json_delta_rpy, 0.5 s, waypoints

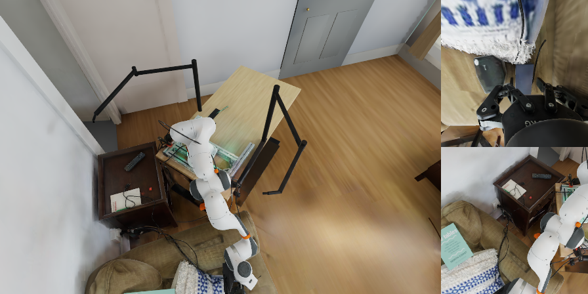R 410 606 30, 1 1 -100, -80 -61 -1, 62. Camera 583 586 1640, -46 -31 -83, -57 83 0

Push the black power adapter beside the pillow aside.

{"arm": {"position": {"x": 3.1, "y": 3.2, "z": -8.2}, "rotation": {"roll": 1.0, "pitch": -0.3, "yaw": 1.1}, "grip": 0.64}}
